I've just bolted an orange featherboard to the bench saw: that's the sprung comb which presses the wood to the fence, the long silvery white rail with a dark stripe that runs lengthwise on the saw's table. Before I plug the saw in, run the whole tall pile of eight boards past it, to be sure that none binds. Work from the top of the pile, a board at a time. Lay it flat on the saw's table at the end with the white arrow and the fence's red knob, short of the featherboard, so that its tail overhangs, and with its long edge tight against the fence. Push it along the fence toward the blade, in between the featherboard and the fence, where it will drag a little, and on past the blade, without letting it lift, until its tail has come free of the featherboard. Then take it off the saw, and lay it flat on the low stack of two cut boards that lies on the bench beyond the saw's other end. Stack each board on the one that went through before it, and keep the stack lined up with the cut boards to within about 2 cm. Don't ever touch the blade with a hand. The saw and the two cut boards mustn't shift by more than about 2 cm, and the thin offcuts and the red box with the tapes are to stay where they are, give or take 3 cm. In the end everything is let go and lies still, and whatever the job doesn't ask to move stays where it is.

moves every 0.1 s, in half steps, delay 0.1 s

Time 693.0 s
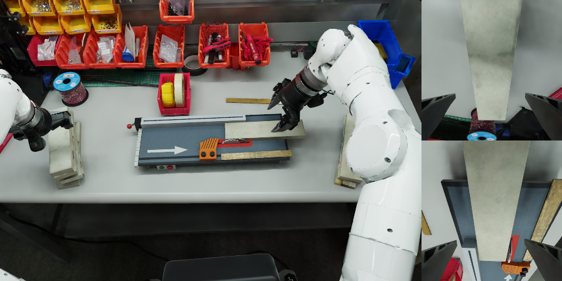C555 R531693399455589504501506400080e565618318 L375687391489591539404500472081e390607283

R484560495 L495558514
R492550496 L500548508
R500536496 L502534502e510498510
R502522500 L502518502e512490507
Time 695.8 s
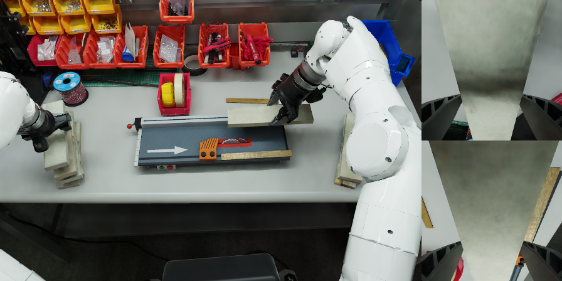C555 R530685398456590504500505400061e563614317 L374689392488591539404500471060e396603287

R492492502
R492494502
R492496500
R494496500
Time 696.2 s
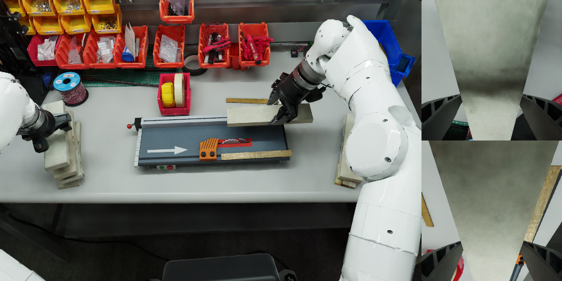C555 R529685398455589504501505400061e563614317 L375689392488591539404500471060e396602287

R496498500
hold
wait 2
R518498497500516502490 L524500499500488500490
R536500494500530502490 L548500498500474500490
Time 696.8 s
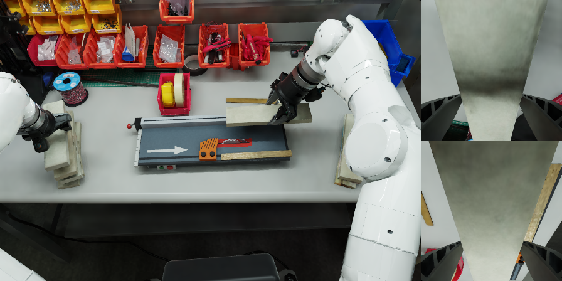C555 R529685398455589506497505400061e565612315 L376689393487591539406501467060e398601288

R555500489498536500490 L566500497500470502490
R553498488498538500490 L566500495498468502490
R552498490500538502490 L568500493498468502490
R553498488500538502490 L570500495500466502490
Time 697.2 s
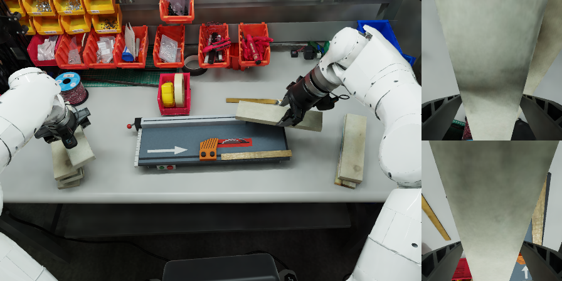C555 R539685397458589518470505405061e574604307 L389689392478591534417501444060e407595291

R553500488498538502490 L572502495498466502490
R551500488498536502490 L572502495498468502490
R552500490500536500490 L572502497498468502490
R553500488500538500490 L572502497498466500490
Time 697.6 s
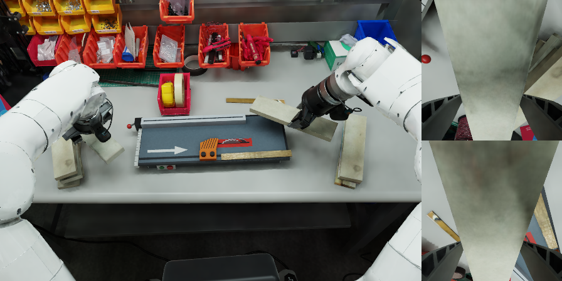C555 R549685395463589528445504416061e581600298 L404689391469591527435500424060e418593296

R551500488500538502490 L572504499500466500490e544512534
R551500488498536502490 L572504499500466502490e544516534
R553500488498536502490 L576506500500468500490
R552500490500538502490 L576508500500468500490
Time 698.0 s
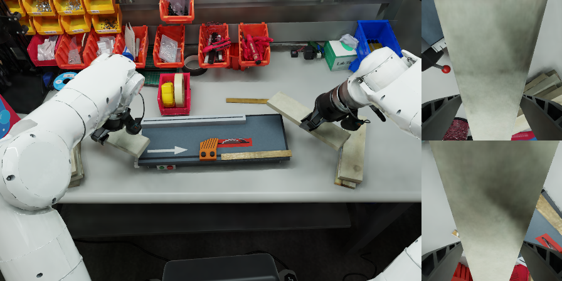C555 R559684394471589536425503434061e587598291 L418689390463591518457501410060e428596303

R551502490500538502490 L572512499498466500490
R549502488500536500490 L572514499498466500490
R551502488498536500490 L572518499500466500490
R549502488498536502490 L572522499500466500490
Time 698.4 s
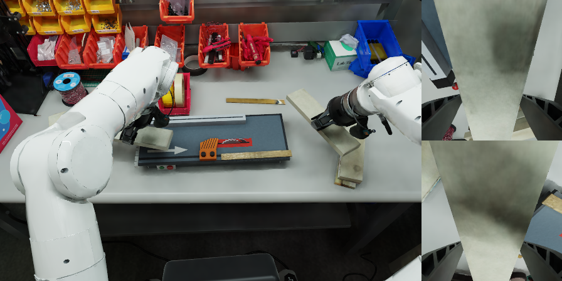C555 R570684392483589543408502461061e592598284 L435691389459591506485500401060e441603310

R530502493500520500490 L544518502500480500490
R530502491500520500490 L534532502500484500490
R544502492500532500490 L538546498500478500490
R532504493498522500490e488482493 L532538497498486500490
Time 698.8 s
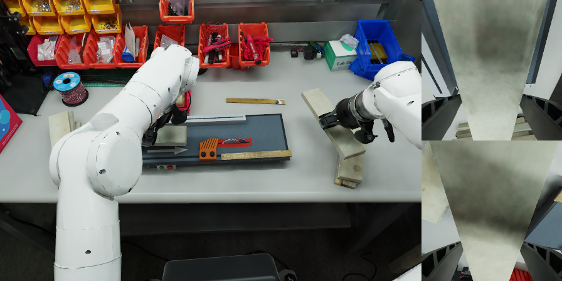C555 R576684391490588546403501477061e593597282 L442697389459591501499501400060e447609314

R530506491498522500490e482478495 L510534498
R546506492498532498490 L496536502
R557514489498536498490 L498532498e510508502
R553522488500536500490 L498520496e512502499
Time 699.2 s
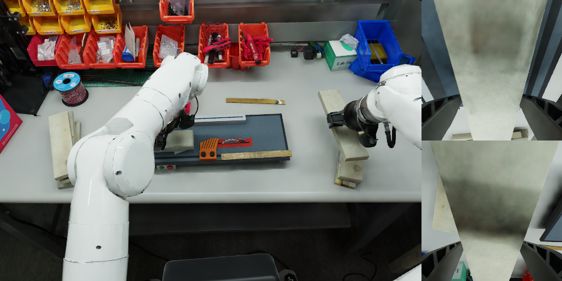C555 R584685390499589546400500497061e591595281 L445703389460592499501500400060e450614316

R553540488498536500490 L492504502500500502522
R553552486498536500490 L494500502500500500522
R547566486498532498490 L500494502512500501518
R539572486496526498490 L504490504524500501500
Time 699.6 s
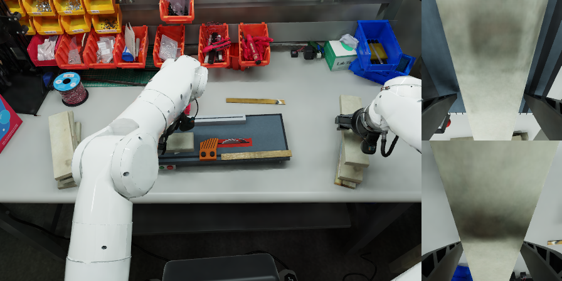C555 R593694388510588546403499523061e591596282 L444704390459591504501504400080e451612315

R529562487496520500490 L504488498520502499500
R518552493496510500490 L504488500522502499500
R510548494 L504486506530500499500
R504534496 L507490520524500499500
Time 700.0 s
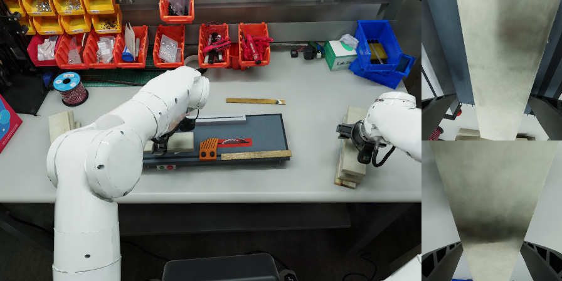C555 R597704387514589543405500531061e591598286 L444701392459588522501525403080e447603311

R502518498 L504494534518500499500
R500508500500500500520 L502498540514500499500
R502504500500500500520 L500502534510500498500
R502480496500500500517 L499504520506500498500
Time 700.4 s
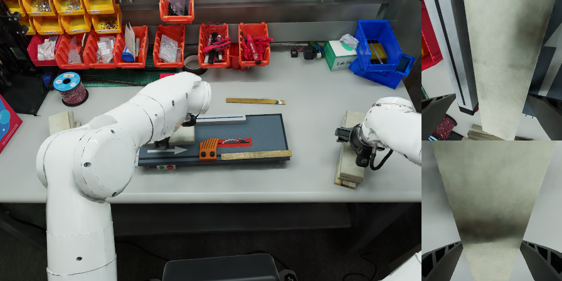C555 R597706387514589543405500531077e591599287 L445699399459585532501535406081e445602310

R502460494 L500506506
R504464498 L500504502e512496497
R502472494 L500504502e516496497
R503476488 L496498504
